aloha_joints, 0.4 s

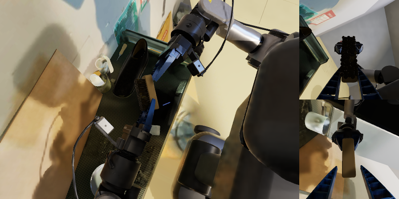R joints -1 -39 -14 -111 54 -78 -95, 306 -125 263, 17 99 0, -37 6 93, 52. L joints -18 35 -24 -113 -58 -51 -81, 285 -56 249, 3 -100 8, -37 6 93, 31. Camera 225 88 777, 12 -28 -95, -92 -40 0
[-0.307, 0.617, -0.411, -1.981, -1.006, -0.885, -1.406, 0.31, -0.022, -0.672, -0.246, -1.931, 0.934, -1.367, -1.666, 0.51]

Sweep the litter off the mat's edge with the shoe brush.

[-0.307, 0.617, -0.410, -1.981, -1.006, -0.885, -1.406, 0.00, -0.027, -0.674, -0.182, -1.966, 0.952, -1.297, -1.667, 0.09]
